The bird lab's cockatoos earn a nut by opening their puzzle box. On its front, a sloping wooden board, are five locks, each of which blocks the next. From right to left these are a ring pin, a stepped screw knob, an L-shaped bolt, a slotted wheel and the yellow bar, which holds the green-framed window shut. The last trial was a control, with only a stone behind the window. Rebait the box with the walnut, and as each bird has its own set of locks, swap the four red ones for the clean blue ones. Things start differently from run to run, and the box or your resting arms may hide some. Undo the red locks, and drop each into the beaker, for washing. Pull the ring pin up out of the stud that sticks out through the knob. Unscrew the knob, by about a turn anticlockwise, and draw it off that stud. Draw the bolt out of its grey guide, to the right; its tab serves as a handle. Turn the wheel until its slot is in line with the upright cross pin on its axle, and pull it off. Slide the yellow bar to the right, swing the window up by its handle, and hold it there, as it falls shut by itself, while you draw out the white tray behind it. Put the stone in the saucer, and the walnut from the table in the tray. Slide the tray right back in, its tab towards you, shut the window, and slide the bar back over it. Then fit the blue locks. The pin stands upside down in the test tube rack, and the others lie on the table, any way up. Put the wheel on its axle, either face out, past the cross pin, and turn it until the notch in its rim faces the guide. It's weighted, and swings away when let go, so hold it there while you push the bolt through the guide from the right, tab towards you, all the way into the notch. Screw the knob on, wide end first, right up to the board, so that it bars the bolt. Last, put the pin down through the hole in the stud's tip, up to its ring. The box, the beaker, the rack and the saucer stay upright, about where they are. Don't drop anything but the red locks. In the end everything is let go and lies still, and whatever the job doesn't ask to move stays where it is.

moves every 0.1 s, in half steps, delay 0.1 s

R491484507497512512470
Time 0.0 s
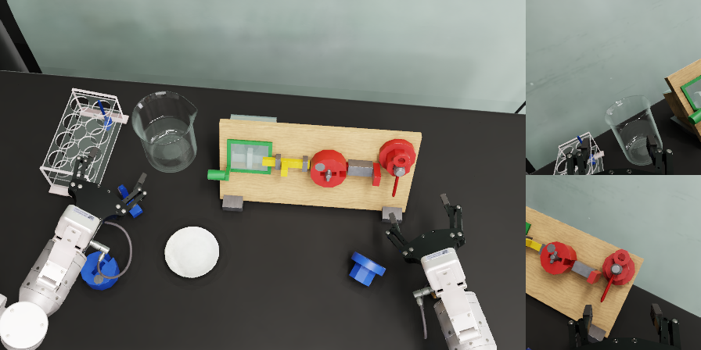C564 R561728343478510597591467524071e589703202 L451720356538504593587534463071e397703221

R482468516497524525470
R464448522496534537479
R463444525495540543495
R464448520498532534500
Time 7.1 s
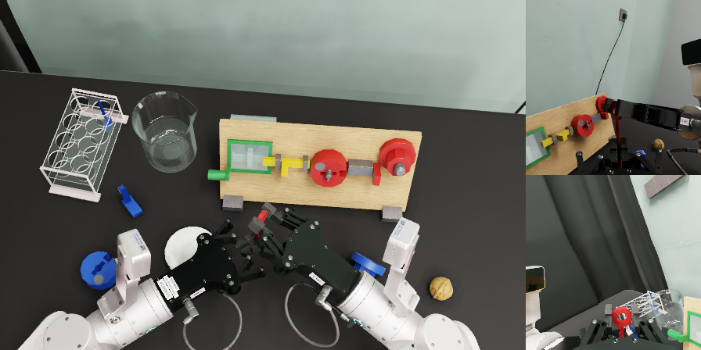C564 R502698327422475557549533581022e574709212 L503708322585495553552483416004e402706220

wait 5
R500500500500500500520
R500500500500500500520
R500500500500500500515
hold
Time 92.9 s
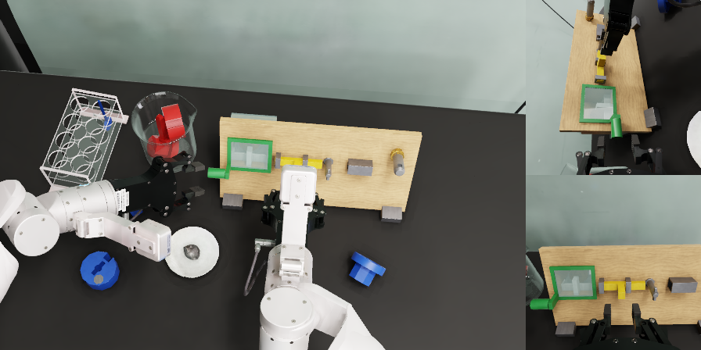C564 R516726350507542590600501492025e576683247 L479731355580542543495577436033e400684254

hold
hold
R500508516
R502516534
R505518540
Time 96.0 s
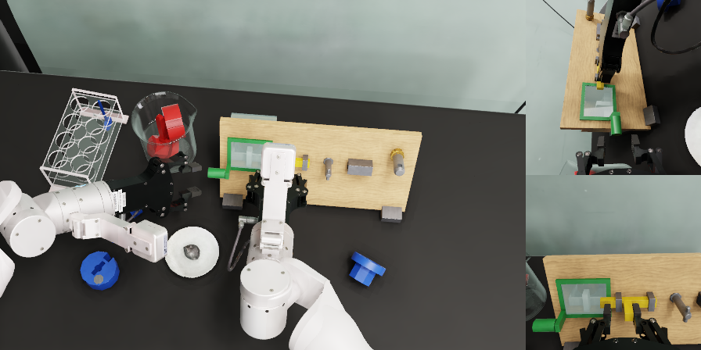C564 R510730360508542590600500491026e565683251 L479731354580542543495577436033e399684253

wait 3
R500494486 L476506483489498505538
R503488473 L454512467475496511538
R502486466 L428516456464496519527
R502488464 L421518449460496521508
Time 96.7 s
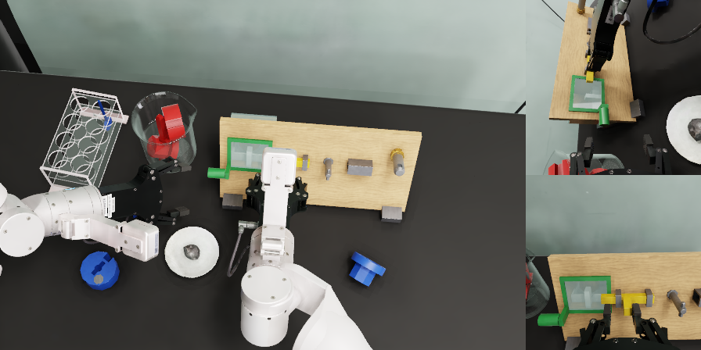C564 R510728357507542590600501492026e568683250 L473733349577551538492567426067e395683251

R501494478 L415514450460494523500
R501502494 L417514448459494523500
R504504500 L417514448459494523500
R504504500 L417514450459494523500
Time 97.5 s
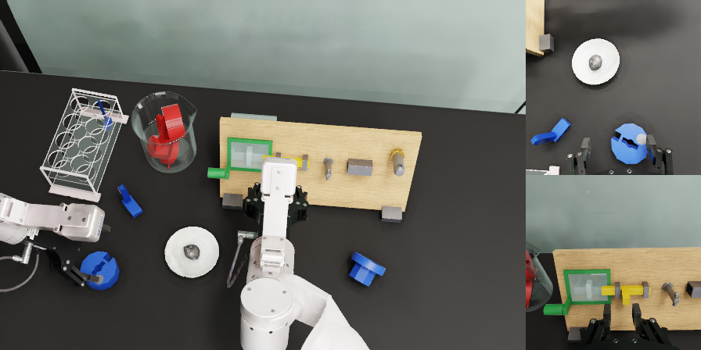C564 R510727353507542590600501492026e570683249 L440741326552585498487506401071e386672251

L474502489489498507500e493470511
L482500500
L494498501
hold
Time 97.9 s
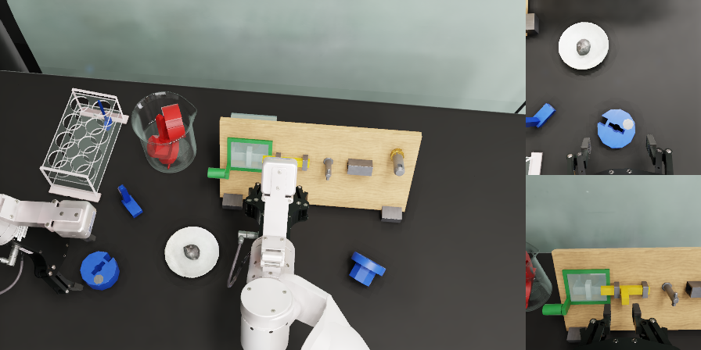C564 R510727353507542590600501492026e570683249 L437742324550587494487501401071e385669252

hold
L506514501
L512524501
L514530498
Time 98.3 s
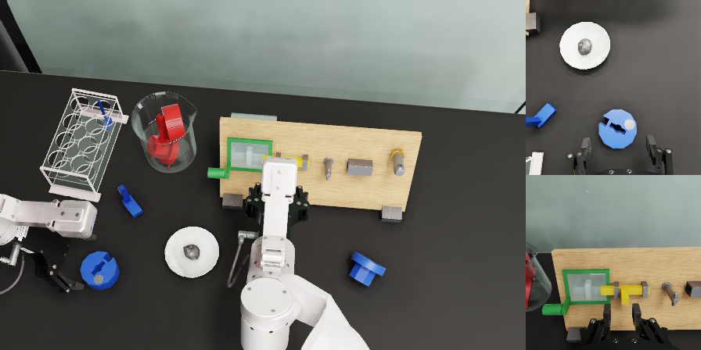C564 R510727353507542590600501492026e570683249 L437743325550587495488501401071e385669252

L510526497
L506514497e501484510
L506512497e499480510
L498512500
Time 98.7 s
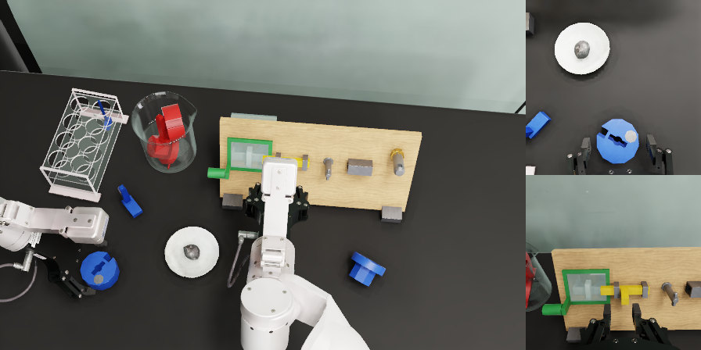C564 R510727353507542590600501492026e570683249 L440747324550586494488501401071e387670253

L504512500
L508512501
L508516499
L504512498e503490508
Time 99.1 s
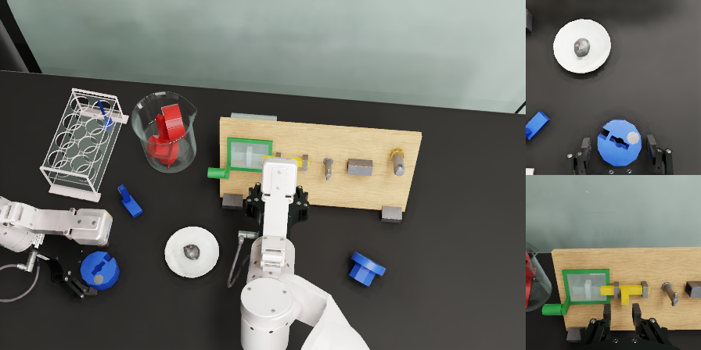C564 R510727353507542590600501492026e570683249 L441749325550587495488501401071e387669254

L502506498500502500472e501486508
L496500500500502502472
L496500502500502500480
L498500500500500500490
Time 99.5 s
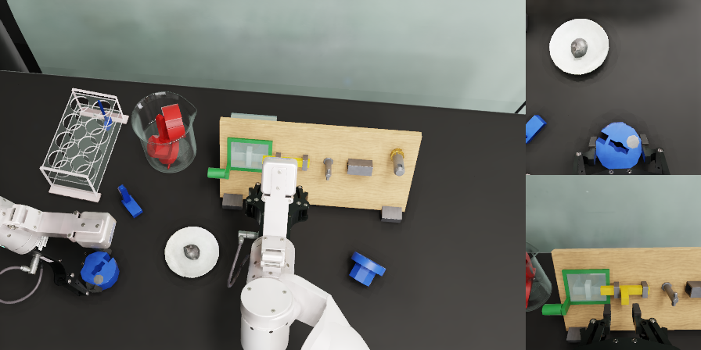C564 R510727353507542590600501492026e570683249 L441750324550587494487501401054e388668255

L500500500500500500490
L500500500500500500490
hold
hold
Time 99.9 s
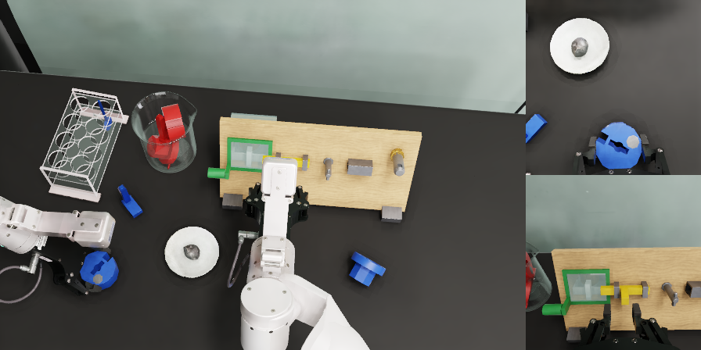C564 R510727353507542590600501492026e571683249 L441750324550587494487501401054e387667255

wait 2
R530502494505494495500 L504472500
R557502489511488491500 L506444499502500500490
R591508483514486484500 L539438509515494494490
R596506478518482484500 L570450516527488489490
R604508477518480484500 L598464510533486486490
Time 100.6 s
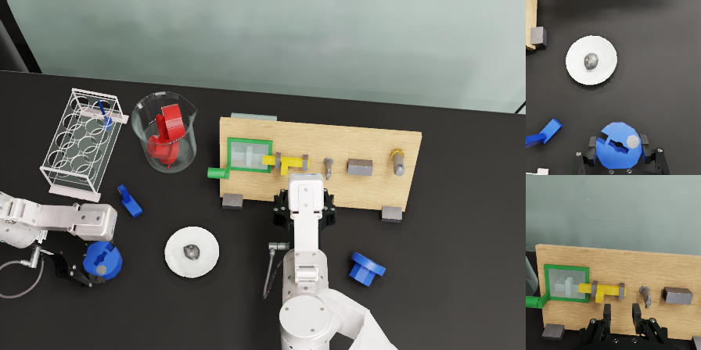C564 R521727351501533594600494501026e582681244 L446741326552586502491508401054e384665253

R608510477518480482500 L604472509535484486490
R606508477518480482500 L610474507535486486490
R606508477516480482500e565484436 L608476507535486486490
R604508477516482484500e555486439 L608476507535484486490
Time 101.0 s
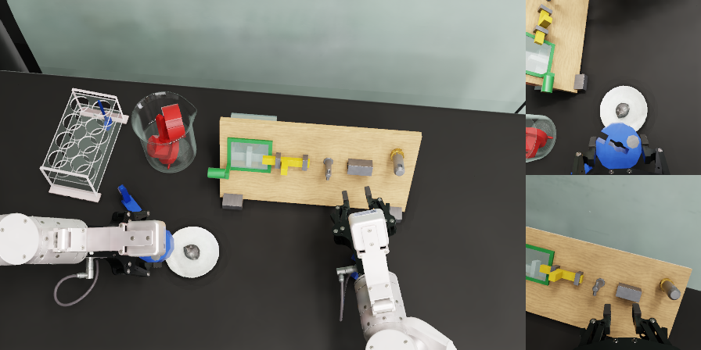C564 R543727347487519597596479517026e599676232 L469734331558574534507537407054e381669248

R608508479516484484500 L611476505534486484490
R585508484512486486500 L613476504534486484490
R567508488509492489500 L614478506532484484490
R531504492505496495500 L614476506532486484490
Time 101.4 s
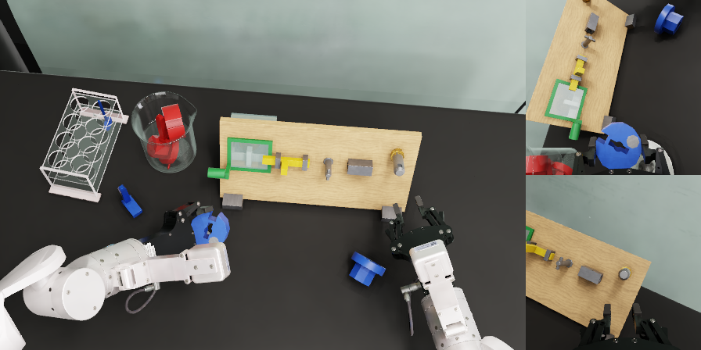C564 R558728344479511597592469523026e606674225 L488730334559558556521556420054e386676248

R514504496 L614476506535486486490
L612480510535484486490
L612484512532484484490
L604494530529486486490
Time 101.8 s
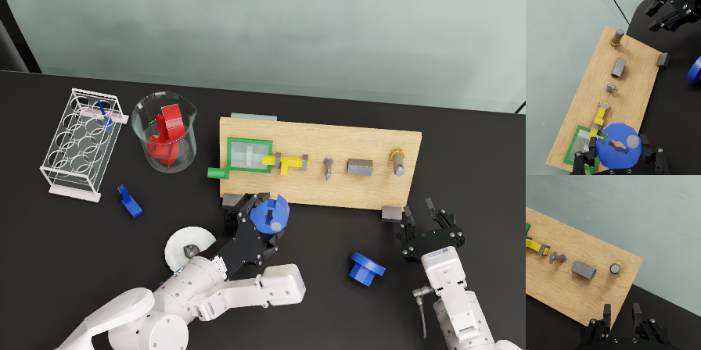C564 R561728343479510597592468523026e607674224 L510723338556534575536572441054e402688251

L596504547527486489490
L573510552521490491490
L554516546513492494490
L522510532508494497490
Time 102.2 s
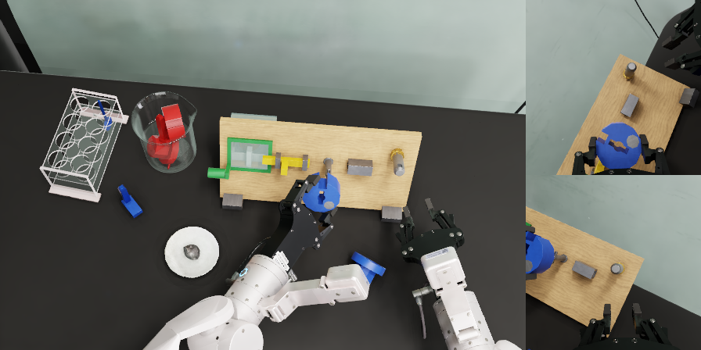C564 R561728343478510597592468524026e607674224 L528725348551515585546578458054e423695253

L509500511
L500496504
L500494502
L500494502
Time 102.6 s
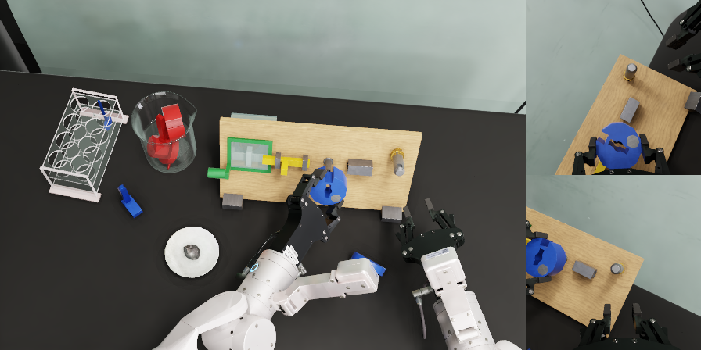C564 R561728343478510597592468524026e607674224 L529725349550514585547578459054e428696253

L500496502
hold
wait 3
L500500504
L501502508
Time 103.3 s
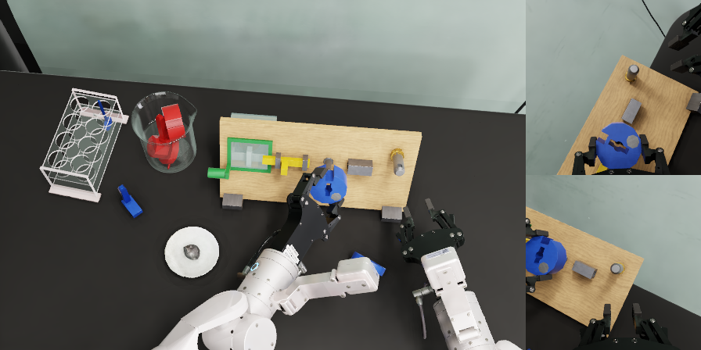C564 R561728343478510597592468524026e607674223 L529725349550513585547578460054e428696253

L501504510
L501506508
L501506508
L501506508
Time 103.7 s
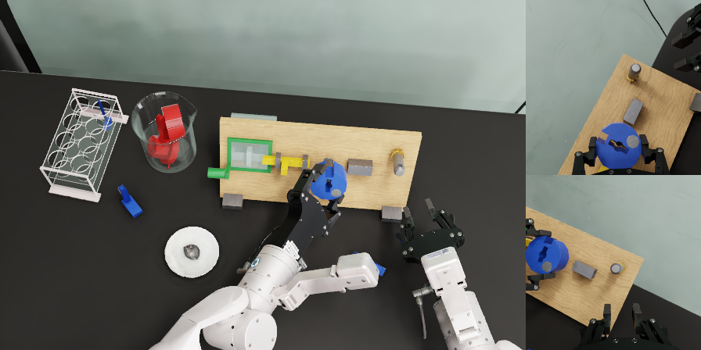C564 R561728343478510597592468524026e607674223 L529725351550513585548578460054e429695254

L501506510
L501506512
L501506510
L501506510
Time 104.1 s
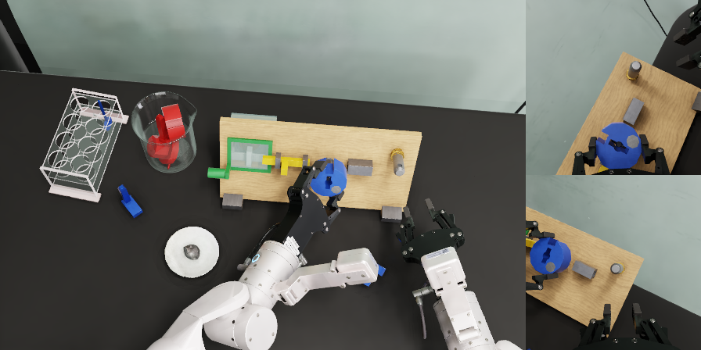C564 R561728343478510597592468524026e607674223 L529726353550513585547578460054e431695254

L501506512
L501506510
L501506510
L501506512
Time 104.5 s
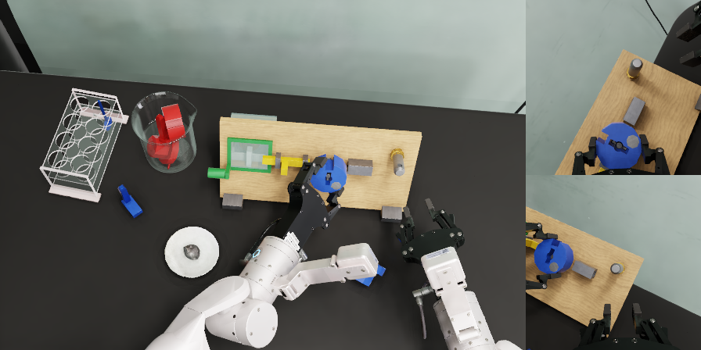C564 R561728343478510597592468524026e607674223 L529727355550513585547578460054e432694255

L501506510
L501506512
L501506512
L501506510
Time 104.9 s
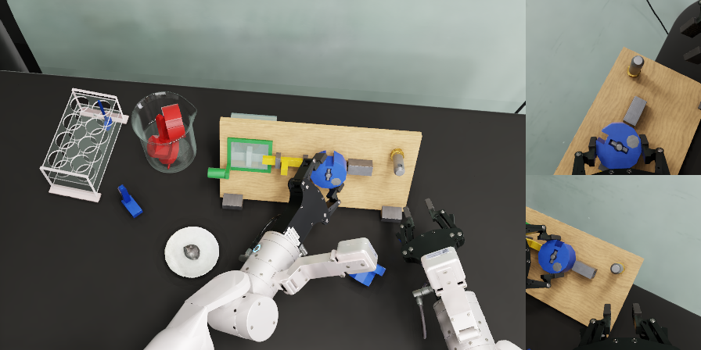C564 R561728343478510597592468524026e607674223 L529728357550513585547579460054e434694255

L501504506
hold
hold
hold
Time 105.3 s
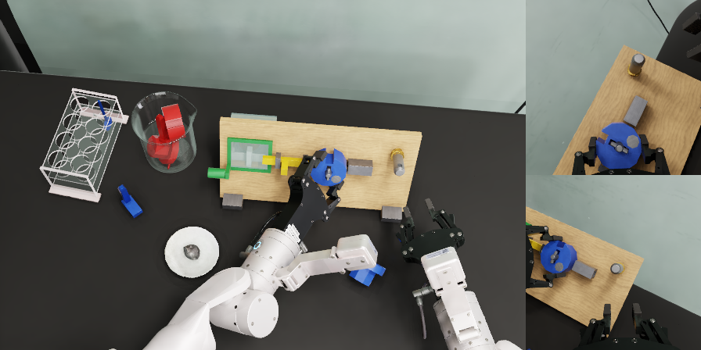C564 R561728343478510597592468524026e607674223 L530729358550513585547579460054e435694256

L500500500500500500519
L500500500500500500519
L500500500500500500515
hold
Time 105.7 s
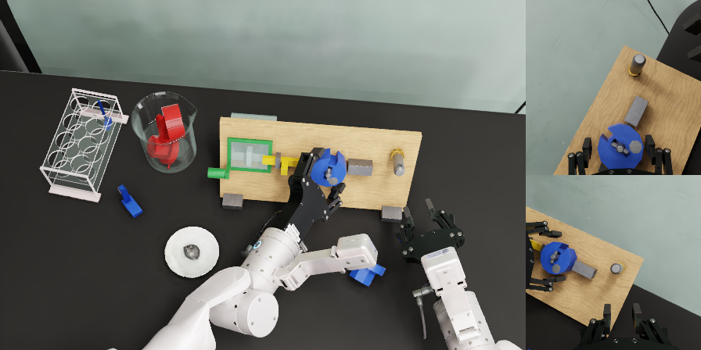C564 R561728343478510597592468524026e607674223 L530728358550513585547578460070e435694256

hold
hold
hold
L485498476
L472494453
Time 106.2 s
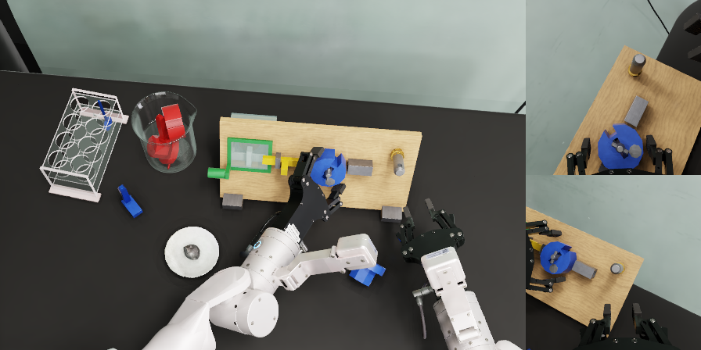C564 R561728343478510597592468524026e607674223 L529728358550513585548578460071e434694255

L452492437490498503460
L441486433480496504460
L418486452466492504469
L400492472455488508488
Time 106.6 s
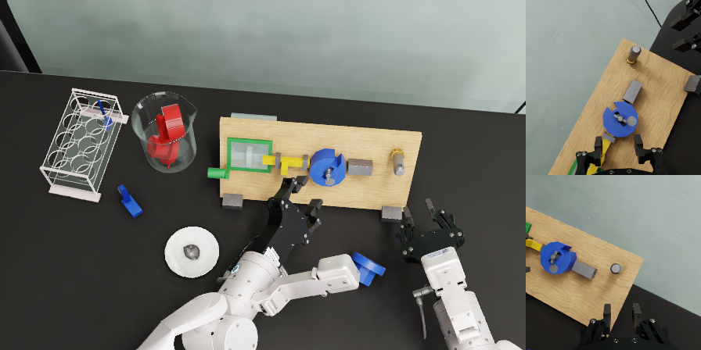C564 R561728343478510597592468524026e607674223 L519726346548523585547575453036e419695252

L387496498453486510500
L389496514453486508500
L384502524453484510500
L385502528453484510500
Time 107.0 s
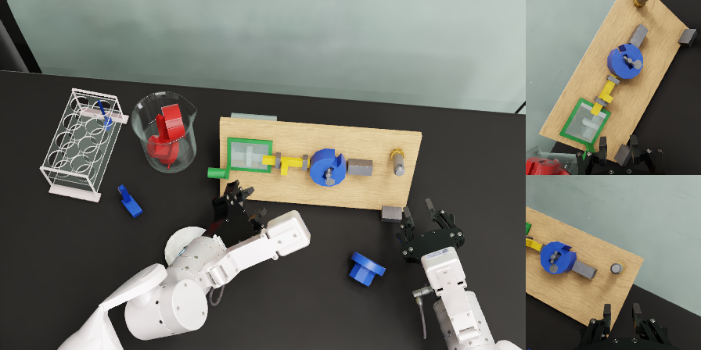C564 R561728343478510597592468524026e607674223 L498729345538556574548556433029e406689253

L385502528451484510500
L381502531453482510500
L383502530453482510500
L381508531451482512500
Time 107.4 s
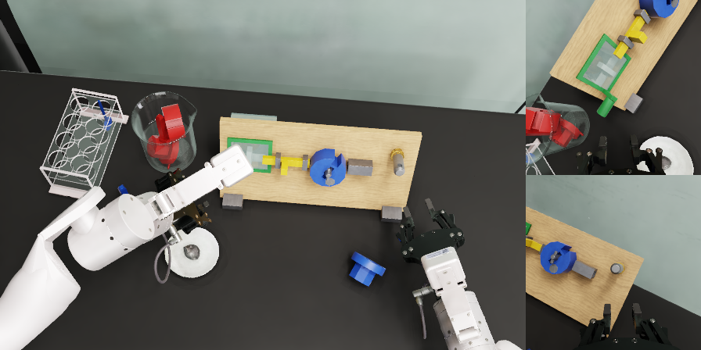C564 R561728343478510597592468524026e607674223 L476731348527582551553531421029e401677259

L381506533451482512500
L381504531451484512500
L401500528463486511500
L419498526473488511500
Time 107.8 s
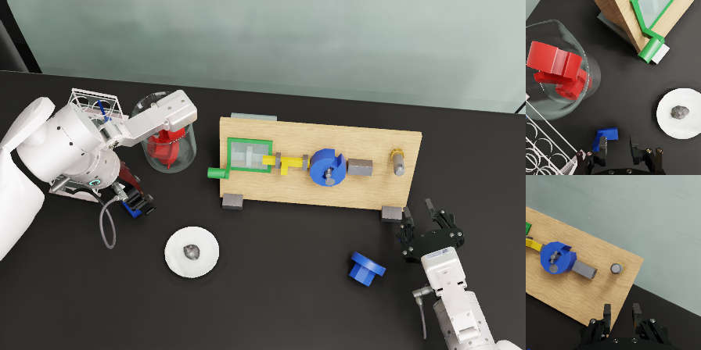C564 R561728343478510597592468524026e607674223 L454734352518596520559505420029e405662268

L459500513487494506500
L483498508
hold
hold
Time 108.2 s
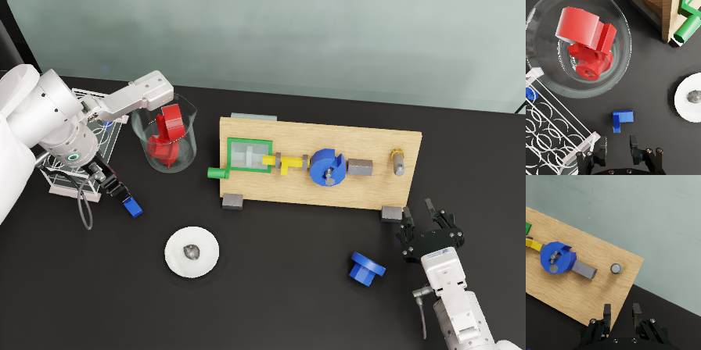C564 R561728343478510597592468524026e607674223 L447734354514598512562500422029e411657272

L500516502
L500530502
L502534500498498500500
L502528500
L502516502
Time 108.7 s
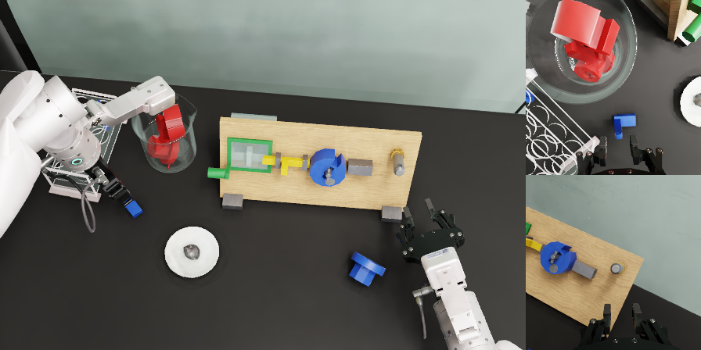C564 R561728343478510597592468524026e607674223 L447739355514598512563501422029e413658273

L502514500
L502516500
L502518500
L502518500
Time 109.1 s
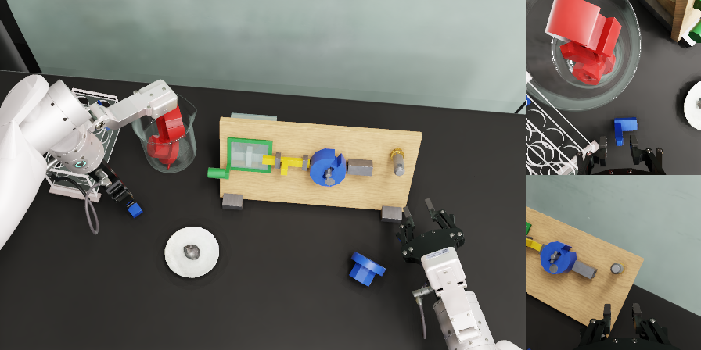C564 R561728343478510597592468524026e607674223 L447741355514598512563501422029e415659273

L502516500
L502514500
L502508500500500500471
L500504500500500500471
